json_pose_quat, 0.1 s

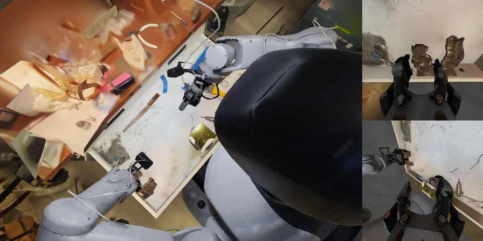R 312 -56 184, 0 71 -71, 0 -71 -71, 67. L 276 312 28, 0 0 -100, -100 0 0, 56. Camera 177 117 1073, 12 -13 -98, -74 -68 0
{"right": {"position": [0.312, -0.056, 0.184], "rotation": [0.382, -0.924, 0.000, 0.001], "gripper": 0.067}, "left": {"position": [0.276, 0.312, 0.028], "rotation": [0.000, -0.707, 0.707, 0.001], "gripper": 0.056}}

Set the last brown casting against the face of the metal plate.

{"right": {"gripper": 0.068}, "left": {"position": [0.275, 0.310, 0.040], "rotation": [-0.002, -0.707, 0.707, 0.001]}}
